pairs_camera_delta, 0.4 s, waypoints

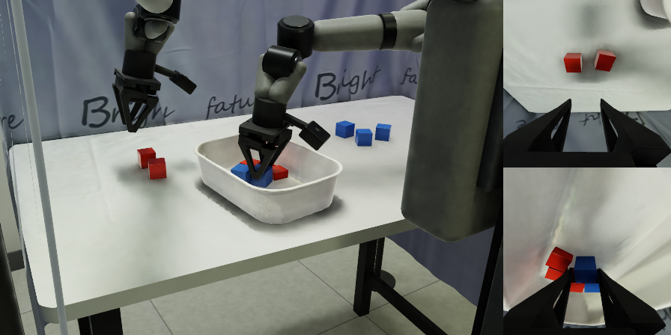R 18 2 911, -12 89 43, -43 35 -83, 43. L -228 -85 940, -22 93 29, 41 36 -84, 47. Camera 390, 0 -92 -39

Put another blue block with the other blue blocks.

R: position x=-1 y=+6 z=+2 rotation rx=-0.1 ry=+0.3 rz=+0.2 grip=-25 | L: position x=+0 y=+0 z=+0 rotation rx=+0.0 ry=-0.3 rz=+0.0 grip=+1
